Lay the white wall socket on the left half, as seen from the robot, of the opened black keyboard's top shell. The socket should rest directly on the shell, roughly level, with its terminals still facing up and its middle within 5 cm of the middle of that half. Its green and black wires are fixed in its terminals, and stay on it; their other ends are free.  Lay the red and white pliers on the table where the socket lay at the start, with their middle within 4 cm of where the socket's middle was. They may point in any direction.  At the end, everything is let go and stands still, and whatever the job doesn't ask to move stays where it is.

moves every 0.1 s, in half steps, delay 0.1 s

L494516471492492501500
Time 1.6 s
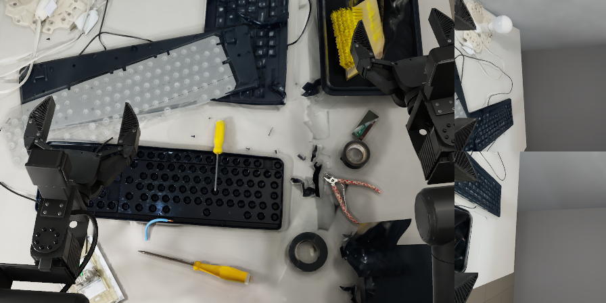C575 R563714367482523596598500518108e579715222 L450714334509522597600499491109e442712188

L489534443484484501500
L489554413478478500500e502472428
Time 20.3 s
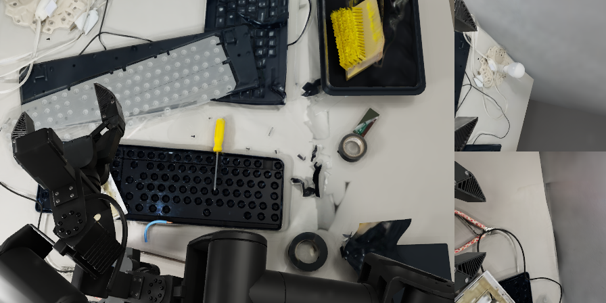C575 R440758268430570513519501598067e564710246 L439709331472534590593486534106e426709200

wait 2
R531490495
R561480489
R571480490
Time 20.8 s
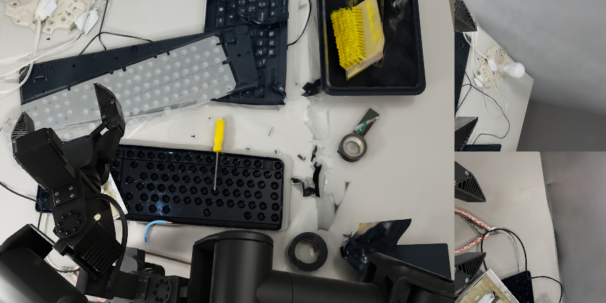C575 R444757268430570513518501598067e567710246 L439709331472534590593486534106e426709200

R563480489
R537488493
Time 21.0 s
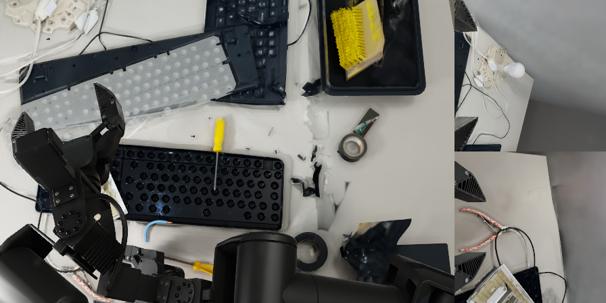C575 R451754267430570513518501598067e573710245 L439709331472534590593486534106e426709200

R512498497
hold
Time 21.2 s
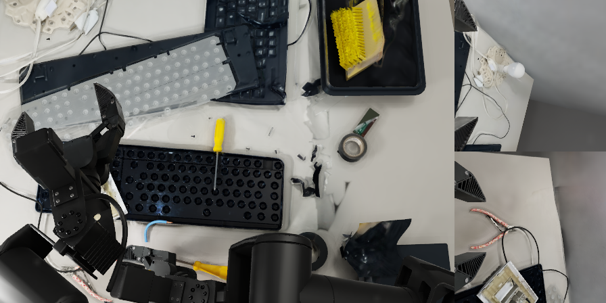C575 R454753267430570513519500598067e576710245 L439709331472534590593486534106e426709200

hold
hold
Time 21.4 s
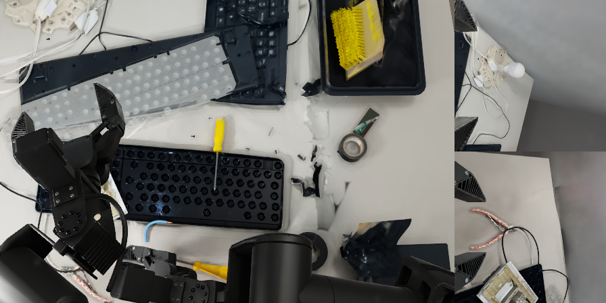C575 R454753267430570513519500598067e576710245 L439709331472534590593486534106e426709200

hold
hold
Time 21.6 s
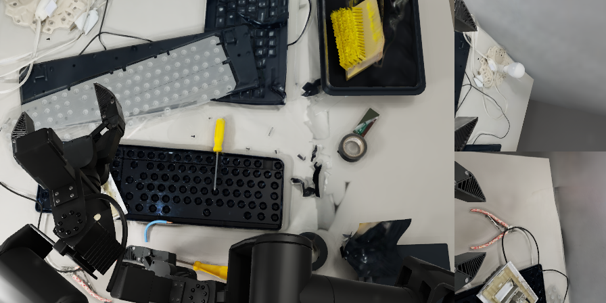C575 R454753267430570513519501598067e576710244 L439709331472534590593486534106e426709200

hold
hold
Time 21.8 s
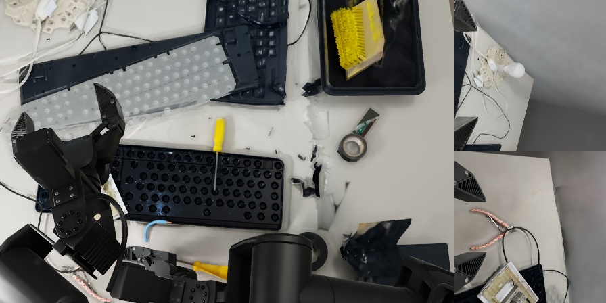C575 R454754267430570513519501598067e576710244 L439709331472534590593486534106e426709200

hold
hold
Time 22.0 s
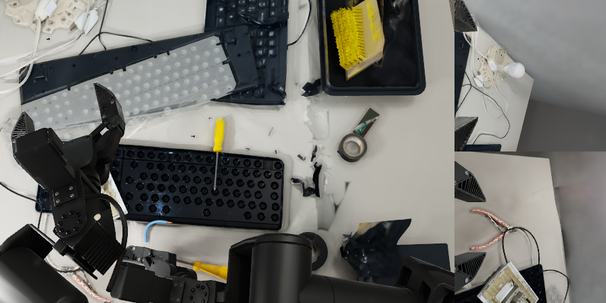C575 R454754267430570513519501598067e576710244 L439709331472534590593486534106e426709200

hold
hold
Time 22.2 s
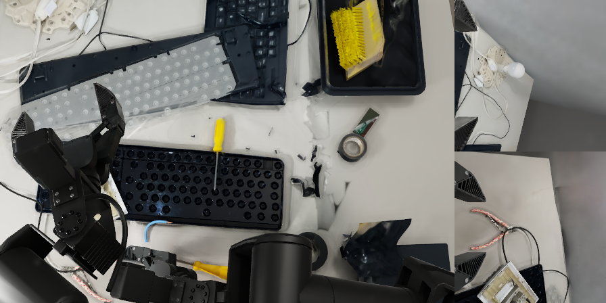C575 R454754267430570513519501598067e576710244 L439709331472534590593486534106e426709200

hold
hold
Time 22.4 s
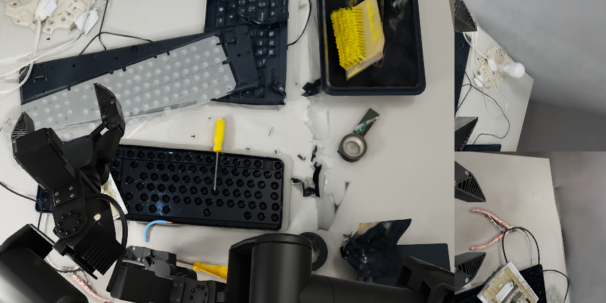C575 R454754267430570513519501598067e576710244 L439709331472534590593486534106e426709200

done
